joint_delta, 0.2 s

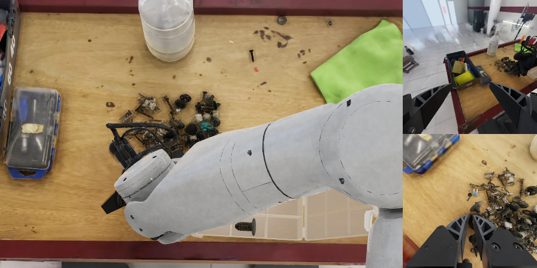R joints 17 -87 -42 -109 149 5 -39, 328 84 20, 29 24 -93, 62 -78 0, 7. L joints 130 -62 -167 -128 -15 49 -82, 259 414 233, 75 -30 -59, -39 -92 -2, 90. Camera 162 -24 918, 26 0 -96, 2 -100 0

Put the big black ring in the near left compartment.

R517510508482508503495493
